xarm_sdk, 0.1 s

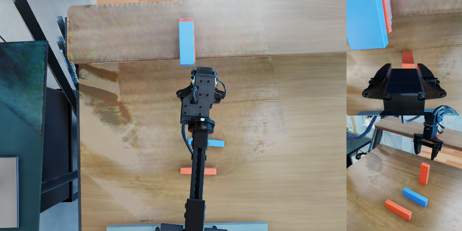R 424 -30 125, -6 1 -100, -3 -100 0, 55. Camera 352 1 845, 5 4 -100, 0 -100 -4
arm.set_servo_cartesian([424.0, -29.8, 125.3, -179.8, 3.7, -1.9])
arm.set_gripper_position(838)

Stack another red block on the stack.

arm.set_servo_cartesian([423.0, -36.2, 117.8, -179.8, 4.3, -2.4])
arm.set_gripper_position(850)
